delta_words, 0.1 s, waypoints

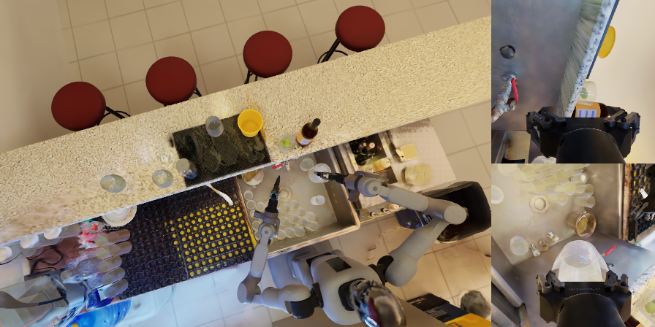R 397 1383 195, -51 80 31, -85 -53 -2, 79. L 171 1353 172, 18 -29 94, -20 -95 -25, 101. Camera 1949, 0 98 18, 100 0 0

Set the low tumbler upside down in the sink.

R right 3 down 27 near 2 tipaway 1 ccw 2 tipright 4 close 41 L left 7 down 9 near 3 cw 1 tipleft 5 open 1
